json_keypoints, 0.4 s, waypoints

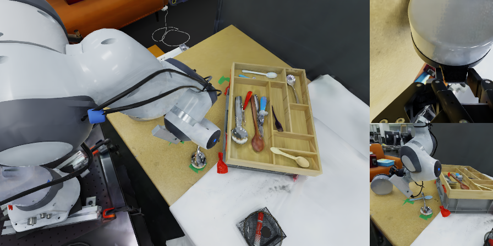R 440 195 103, -27 88 -38, -56 18 81, 39. Camera 348 -286 791, 20 42 -88, 90 -43 0
{"arm": {"points": [472.0, 89.2, 149.1, 456.0, 190.0, 79.4, 423.2, 200.6, 127.0]}}

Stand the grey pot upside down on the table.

{"arm": {"points": [465.2, 84.4, 160.5, 438.3, 188.1, 105.6, 426.8, 191.8, 121.9]}}
